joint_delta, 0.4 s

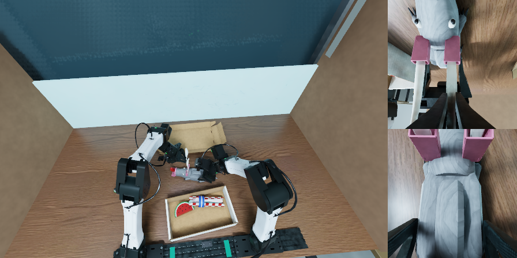R joints 19 108 55 -14 -34 -49, 336 -42 34, 15 64 -75, 97 -26 -3, 62. L joints -15 127 106 -72 44 -89, 377 33 120, -20 -65 -73, 97 -26 -3, 9. Camera -45 9 872, 65 -4 -76, -8 -100 -2

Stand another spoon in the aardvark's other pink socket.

R500502499511504499459 L499533505502496499491
